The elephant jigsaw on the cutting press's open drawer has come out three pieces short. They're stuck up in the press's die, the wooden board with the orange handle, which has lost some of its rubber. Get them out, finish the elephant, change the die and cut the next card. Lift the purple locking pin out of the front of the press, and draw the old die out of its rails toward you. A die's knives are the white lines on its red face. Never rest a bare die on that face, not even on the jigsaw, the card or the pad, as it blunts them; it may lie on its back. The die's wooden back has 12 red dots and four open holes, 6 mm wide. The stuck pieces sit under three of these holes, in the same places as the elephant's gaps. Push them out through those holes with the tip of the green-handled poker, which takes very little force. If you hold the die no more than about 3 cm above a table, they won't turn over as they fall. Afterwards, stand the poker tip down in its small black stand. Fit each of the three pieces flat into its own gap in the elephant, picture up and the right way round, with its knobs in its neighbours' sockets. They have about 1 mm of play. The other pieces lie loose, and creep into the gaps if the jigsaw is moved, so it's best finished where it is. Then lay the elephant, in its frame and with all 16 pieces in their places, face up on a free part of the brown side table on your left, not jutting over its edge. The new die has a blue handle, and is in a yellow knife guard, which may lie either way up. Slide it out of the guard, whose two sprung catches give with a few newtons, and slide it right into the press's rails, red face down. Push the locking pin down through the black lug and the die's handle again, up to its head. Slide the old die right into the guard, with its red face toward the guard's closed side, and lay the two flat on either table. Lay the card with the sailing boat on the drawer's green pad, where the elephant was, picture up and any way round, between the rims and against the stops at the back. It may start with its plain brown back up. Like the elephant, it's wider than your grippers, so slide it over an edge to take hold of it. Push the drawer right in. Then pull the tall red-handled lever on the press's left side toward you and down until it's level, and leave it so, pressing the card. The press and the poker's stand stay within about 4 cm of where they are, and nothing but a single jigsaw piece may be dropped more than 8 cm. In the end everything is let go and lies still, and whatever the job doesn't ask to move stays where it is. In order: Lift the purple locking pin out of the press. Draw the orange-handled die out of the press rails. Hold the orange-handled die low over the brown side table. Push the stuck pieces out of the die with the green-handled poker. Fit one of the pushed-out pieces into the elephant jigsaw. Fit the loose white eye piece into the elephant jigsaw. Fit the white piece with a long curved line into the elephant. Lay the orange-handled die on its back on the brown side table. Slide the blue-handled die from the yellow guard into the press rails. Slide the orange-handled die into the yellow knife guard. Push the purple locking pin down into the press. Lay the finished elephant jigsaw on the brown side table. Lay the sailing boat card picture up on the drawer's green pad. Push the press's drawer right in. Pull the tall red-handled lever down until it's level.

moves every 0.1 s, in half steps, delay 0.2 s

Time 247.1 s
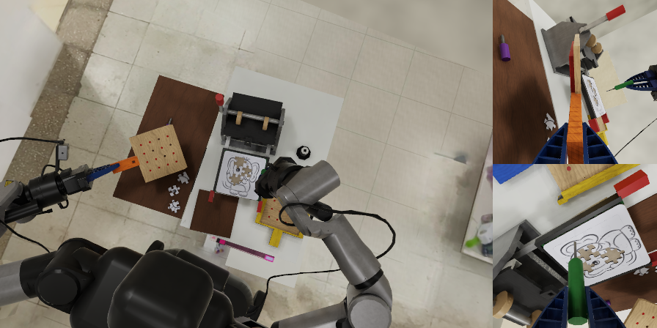C580 R513768296477594525427500432015e558706217 L405777306591514538529412462012e329732225

R542502515499510502490 L490482538514496508490
R557502525500514500490 L485478551517496510490
R566504530500518500490 L484472557518496513490
R557506537500518500490 L488480541515498511490
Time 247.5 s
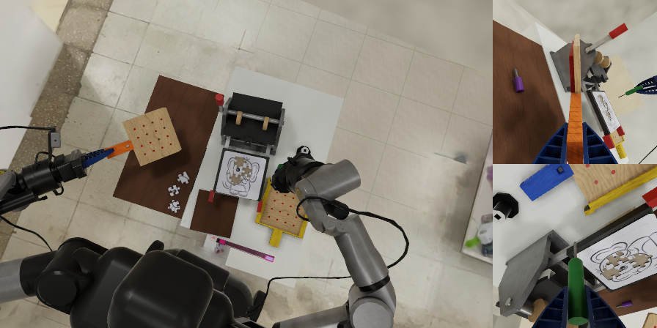C580 R524768300479594528421500439015e559707217 L402772316589516542536419453012e329732228

R555508545497522501490 L491486527510498506490e500510509
R552510546497522501490 L493490524507498504490e500510504
R545516546500520500490 L496492516524502514490
R536522541500516500490 L499496506537506521490
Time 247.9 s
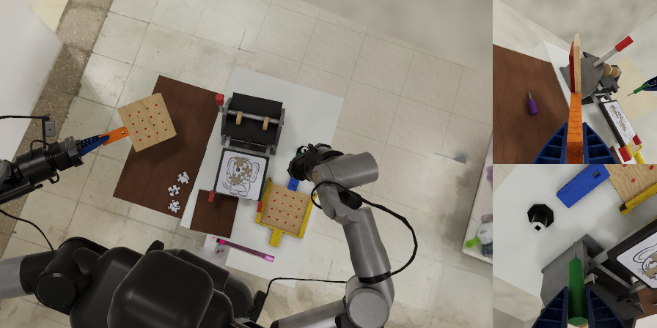C580 R536770308483594530413500451015e557709221 L400769323588517545541425448012e329733231

R530522533500514500490 L499496502532506516490
R518512517500508500490 L499498502518504508490
R507516508 L500498500527506513490
R504522509e496500507 L500500500539508520490
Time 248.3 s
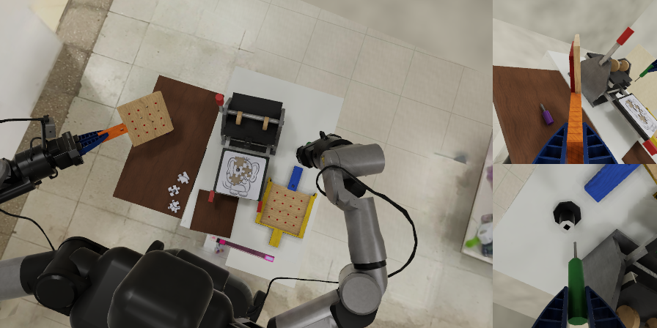C580 R542774315486594532409500459015e555711226 L400769324587518545547443432012e329736230

R505524507e496500507 L500498500538506519490
R508516507 L502496501531506515490e506532490
R503512506 L499496502525506512490e506532494
R501512503500502500490 L498494503518502508490
